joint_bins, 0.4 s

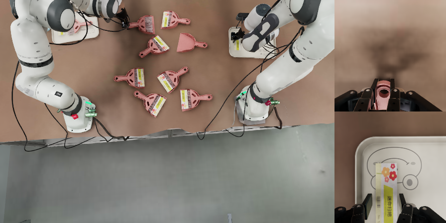R joints 23 6 -22 -166 -28 181 36, 371 -490 26, 16 -3 -99, -11 -99 1, 50. L joints -27 34 -2 -114 -13 151 -108, 542 222 16, 0 -14 -99, 100 3 0, 24. Camera -315 8 1161, 22 -1 -98, -7 -100 -1

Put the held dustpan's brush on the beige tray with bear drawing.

127 90 131 123 141 94 115 143 128 128 128 128 128 128 128 0
